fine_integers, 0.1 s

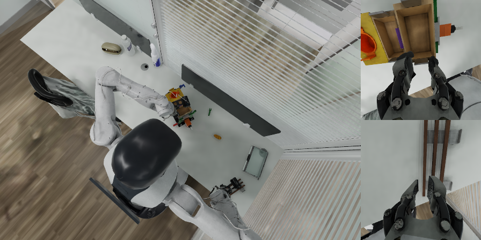R 182 -499 56, 37 -28 -89, -33 -93 16, 19. L 360 106 215, 29 -16 -94, -49 -87 -1, 29. Camera 139 -96 1312, 17 13 -98, 63 -77 1
18211,-49867,5634,28175,-4240,6094,1911,36018,10622,21534,29194,-7731,4990,2938

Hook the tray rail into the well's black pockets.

18226,-49875,5656,28175,-4241,6082,1976,35958,10687,20945,29199,-7723,4958,0
